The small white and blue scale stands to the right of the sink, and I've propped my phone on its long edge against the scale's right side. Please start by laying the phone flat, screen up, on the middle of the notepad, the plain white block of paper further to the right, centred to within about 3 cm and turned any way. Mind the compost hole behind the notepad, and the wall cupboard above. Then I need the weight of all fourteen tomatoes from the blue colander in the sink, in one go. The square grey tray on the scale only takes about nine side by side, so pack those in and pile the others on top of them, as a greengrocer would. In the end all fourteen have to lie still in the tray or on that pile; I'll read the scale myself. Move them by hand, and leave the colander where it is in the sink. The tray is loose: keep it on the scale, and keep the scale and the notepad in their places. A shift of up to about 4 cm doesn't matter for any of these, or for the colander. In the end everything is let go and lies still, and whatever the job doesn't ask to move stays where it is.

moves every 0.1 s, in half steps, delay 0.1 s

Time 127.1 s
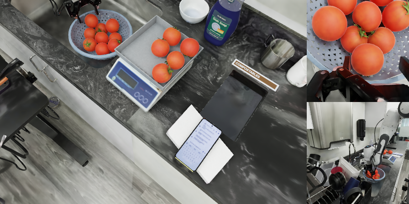C565 R448682427513599488420503440078e392527385

R517540504
R517540504
R517536504
R515532504
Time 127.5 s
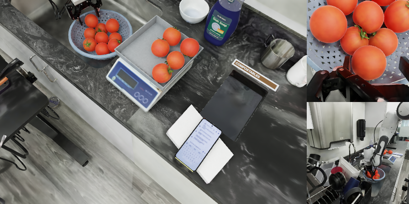C565 R449685427513599488420503440078e393529386

R515526504
R513522504
R513518504
R513518504
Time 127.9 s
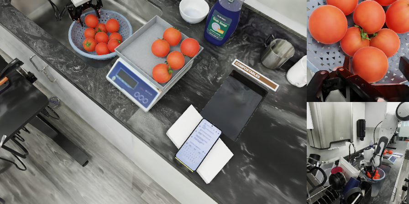C565 R449687427513599488420503440078e394530387

R510516503
R506514503
R502508502
R500502502
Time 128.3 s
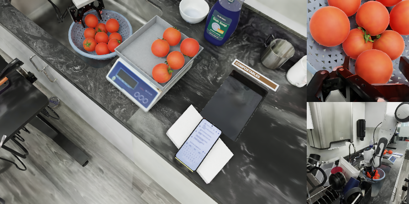C565 R450689427513599489420504440078e395532387

hold
R498496502
R496496501
R496496501
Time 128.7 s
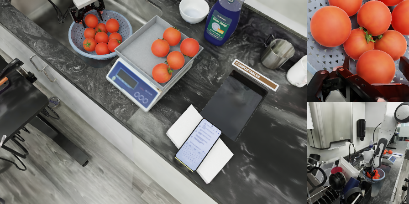C565 R451689427513599489420504440078e395533388

R496496501
R496496499
R498496498
R498496498
R498496498
R498496498
R498496498
R498496498
R498496498
R498496498
R497496496
R497498496
R497498496
R497500496
R497500496
R497500496500500500460
R497498496500500500460
R498498498500500500460
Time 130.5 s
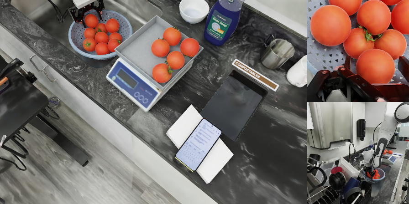C565 R451689427513599489420504440076e395532387

R500498500500500500460
R500500500500500500460
R500500500500500500460
R500500500500500500460
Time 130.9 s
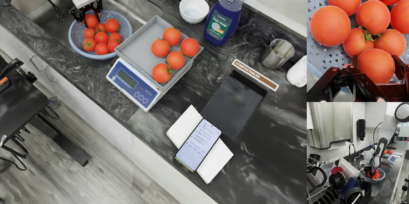C565 R450689427513599489420504441056e395532387

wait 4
R496466503
R493432507
R501400492500504502490
R511376474503508504490
R533376441503514508490
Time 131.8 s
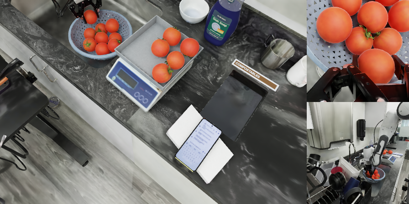C565 R451681428513599489419504441056e393527384

R549384415505516509490
R559394399506518513490
R561402395508518513490
R560406401508518515490
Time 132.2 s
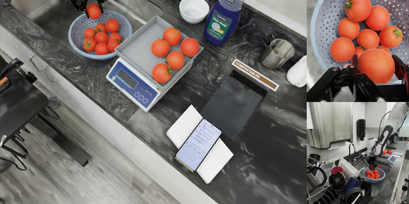C565 R459664416509599489414502450056e393515372

R556408408508518515490
R557408414508518515490
R560408418510518513490
R566412419510520513490
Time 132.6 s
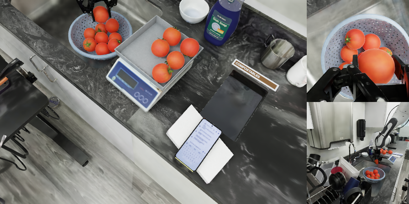C565 R469651398502599490408498460056e392509360

R572416420512520515490
R570432430510518513490
R569446441509514511490
R564456449509512511490
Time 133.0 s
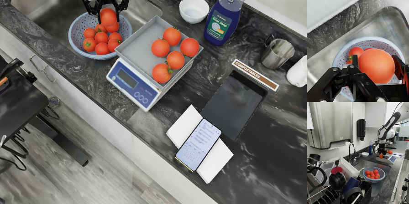C565 R479638383496600492404494471056e390505352

R547474474509508509490
R551480471509508509490
R556484466509508507490
R567484455511508509490
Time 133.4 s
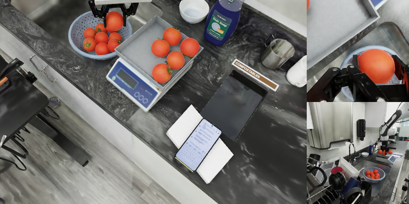C565 R484633375493600494403491477056e391505349

R560492468509504507490
R566502465509506507490
R570508463509506507490
R577510456511508509490
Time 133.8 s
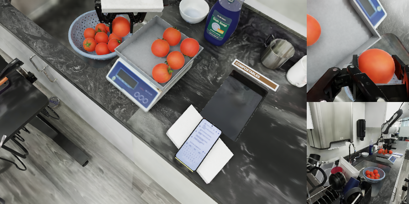C565 R490629364490599496402489483056e394506346

R567512469511506507490
R570514465511506507490
R574516462511508507490
R579514455511508507490
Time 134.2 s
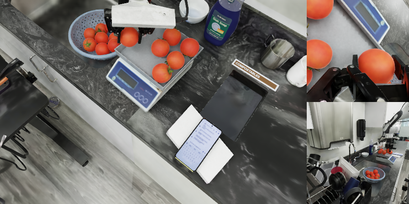C565 R496629355487599498402486488056e399510343

R571514469511506507490
R565532475509504505490
R559546486509502505490
R556552493508502503490
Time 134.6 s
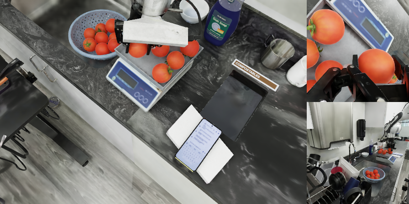C565 R502629347484599500401484493056e403514341

R547556502508500503490
R538552511508498501490
R532546516508496501490
R529540520508496499490
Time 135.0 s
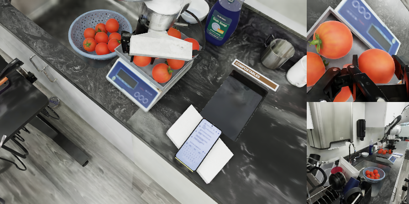C565 R505636343482598501402482496056e408519340

R531530520508496499490
R531530520508496497490
R531530520508494497490
R529534518508494497490
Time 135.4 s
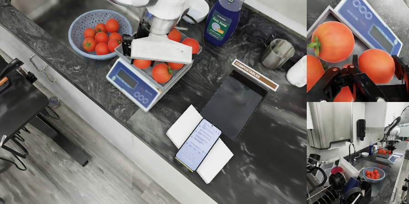C565 R505638344481598501402481496056e410521340

R529540518508496497490
R527538519508496497490
R526536517508496497490
R524534517508496497490
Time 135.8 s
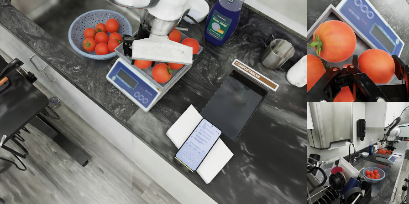C565 R506639344481598501402481496056e410521340

R524534515506496497490
R524532515506496497490
R524532515506496497490
R522528513506496497490
R517524510504496497490
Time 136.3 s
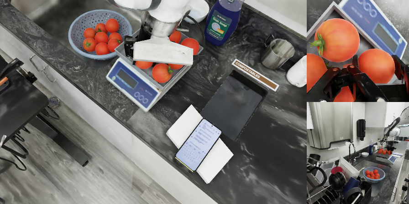C565 R507641345482598503402482495056e411523340

R515516508
R513504506
R509504505
R504504503
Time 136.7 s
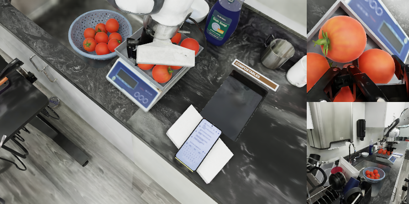C565 R509643346483598504402483493055e412524341

hold
hold
hold
hold
R498502498500500502514
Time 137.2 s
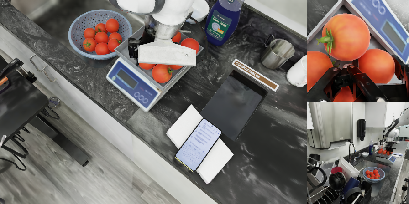C565 R509643346483598504402483493055e413525341

R498502498500500502507
R498502498500500502507
R496500499
R496500499
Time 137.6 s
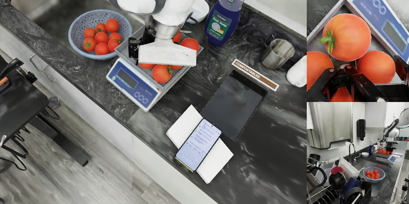C565 R509643346483598504402483493062e413525341

R496500499
R496500499
R496500499
R496500499
R496500499
R496464501
R498430502
R490418528500506498500
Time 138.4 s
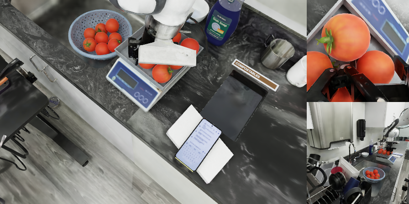C565 R509643346482598504402482493062e413525342

R481412553499510494500
R467418573497514494500
R451436589497518494500
R440452597497520494500
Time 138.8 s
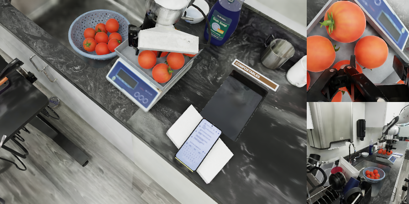C565 R509635352483598504402483495062e410522343

R436462597497522494500
R449468571499518492500
R451472569499520492500
R449472571499522490500
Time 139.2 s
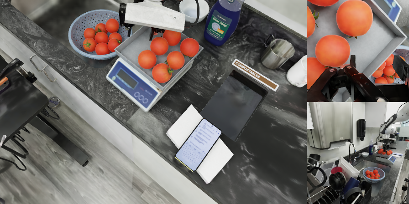C565 R503633365483599503401483502062e406517348

R446472582498524488500
R453472569499520490500
R449476573499520490500
R449480575499520490500
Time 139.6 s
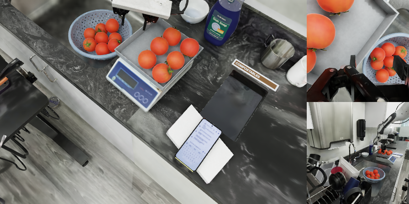C565 R498633375485599503402485510062e402514351

R446484584499522490500
R454484567499518490500
R453492569499520490500
R453498569499520490500
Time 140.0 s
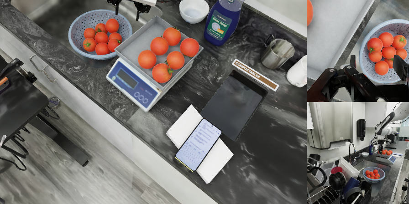C565 R492634386487599503402487517062e399513355

R449506575499522490500
R457502560499518490500
R458508562499520490500
R460516562498522488500
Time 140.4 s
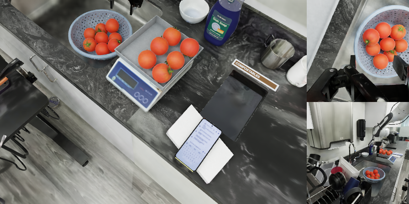C565 R487638396489599502404489524062e397512359

R459526568498524488500
R467522555499520490500
R469530557499518490500
R471538556499520490500
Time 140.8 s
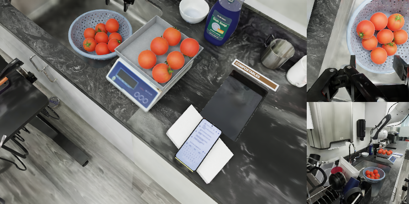C565 R482643405492600502406492532062e396513363

R470546562499522490500
R475536552499518490500
R475540554499518490500
R475540556499518490500
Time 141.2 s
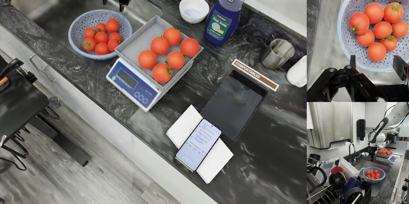C565 R478650411494600501408494539062e396516367

R475544558499520490500
R478534551499516490500
R485534542499514490500
R492528533501512490500
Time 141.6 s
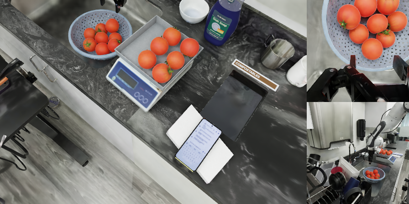C565 R473659420495600501411496545062e397520372

R497524527501510492500
R501520524501510492500
R503514524501510492500
R503508524501508492500
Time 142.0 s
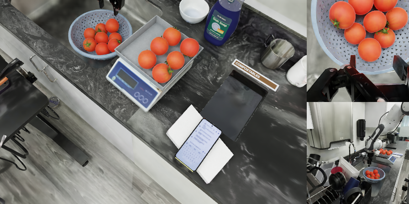C565 R472665422496600500412497548062e398523375

R505506524501508494500
R505504524501508494500
R505502524501508494500
R505502524501506492500
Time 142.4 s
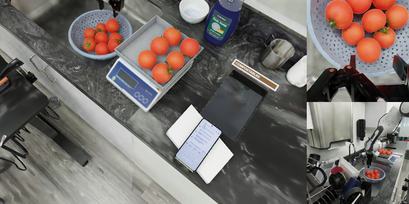C565 R471668423497600500413497550062e399525377

R505498522501506492500
R507494519503506494500
R508488517503506494500
R508486515503504494500
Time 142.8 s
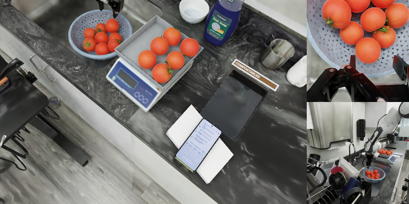C565 R470670424497600499413498550062e399526378

R508484515503504494500
R508484515503504494500
R504486512501504496500
R499488508
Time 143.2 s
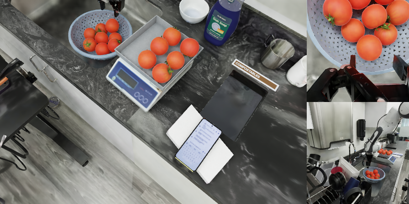C565 R472669425499600500414499551062e399526378

R499490504
R498492498
R499492496
R499494494
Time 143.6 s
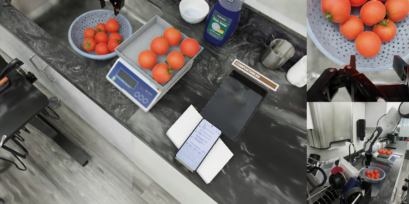C565 R472669427500600501415499552062e398526378

R497496494
R495498495
R493498495
R493500495
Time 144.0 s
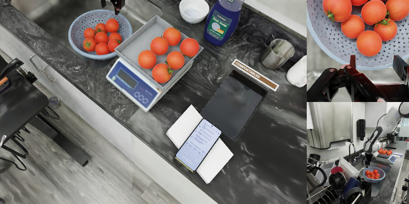C565 R472668427500600501415500552062e398526378

R493500495
R493500495
R496498497
hold
hold
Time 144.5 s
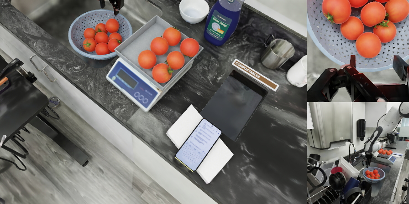C565 R472668426500600500415500552062e398525378

hold
hold
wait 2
R500532500500500500517
R500562502500500500517
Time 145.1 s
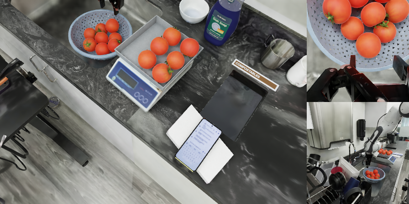C565 R471668426500600500414500552063e398525378

R502576502500500500514
R507592507
R512592513
R518586518
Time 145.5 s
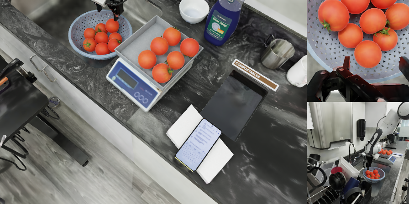C565 R469675424498600499414499552079e399529379

R521576521505500495500
R523558521505502495500
R523550521506502497500
R523544521
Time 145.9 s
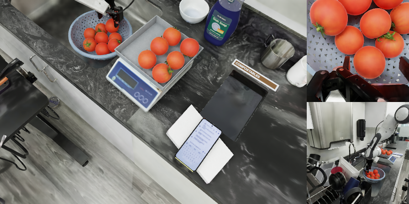C565 R469683424499600498414500551079e402534381

R523540521506502497500
R521542519506502497500
R520542517506502497500
R518544518506502497500
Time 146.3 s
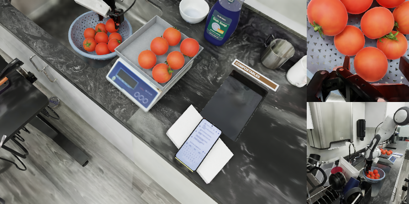C565 R469686424499600498414500551079e403537382

R518542518506502497500
R518536518506502497500
R520530517506502497500
R520524517506502497500
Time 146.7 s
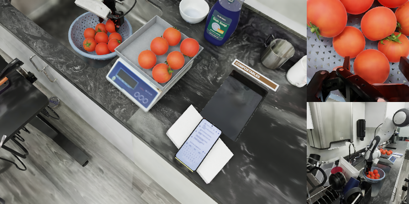C565 R469689424499600498414500551079e403538383

R520522517506502497500
R518520518506502497500
R518522516506502497500
R516520514
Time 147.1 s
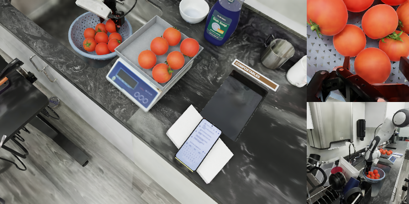C565 R470689425499600498414500551079e404539383

R511518509
R507510505
R503502504
R499496504
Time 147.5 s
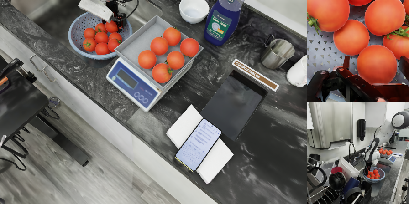C565 R472692426501600500414500552079e405542383

R496494503
R496494501
R496496499
R496496497
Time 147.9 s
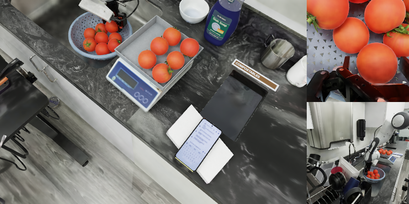C565 R472692427501600501415500552079e405543383

R496496497
R496496497
R496496497
R496496497
R496496497
R496496497
R496496497
R496496497
R496496497
R497496496
R498496498
hold
